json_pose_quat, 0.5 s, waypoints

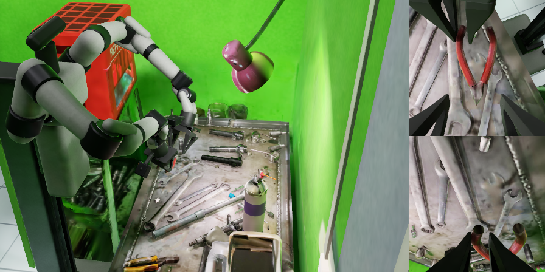R 302 89 117, 17 29 -94, -87 50 0, 18. L 321 176 140, -22 -55 -81, -92 38 -1, 54. Camera 628 -1183 1077, -13 83 -54, 99 15 0
{"right": {"position": [0.302, 0.089, 0.117], "rotation": [0.148, -0.493, 0.853, 0.086], "gripper": 0.018}, "left": {"position": [0.321, 0.176, 0.140], "rotation": [0.257, 0.527, -0.791, 0.175], "gripper": 0.054}}

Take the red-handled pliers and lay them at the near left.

{"right": {"position": [0.303, 0.089, 0.118], "rotation": [0.148, -0.494, 0.853, 0.085], "gripper": 0.000}, "left": {"position": [0.309, 0.153, 0.113], "rotation": [0.265, 0.525, -0.789, 0.176], "gripper": 0.055}}
